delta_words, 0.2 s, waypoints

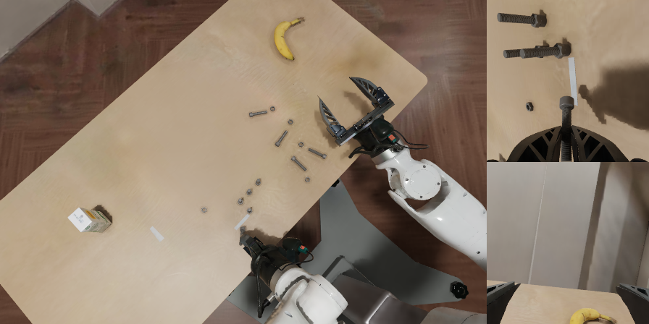R 206 710 323, -62 -11 78, 78 -16 60, 79. L -9 845 2, -52 71 48, 46 70 -54, 6. Camera 892, -1 97 23, 100 1 0

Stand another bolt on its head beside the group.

L right 9 up 9 away 12 tipnear 12 cw 20 tipleft 11 close 6
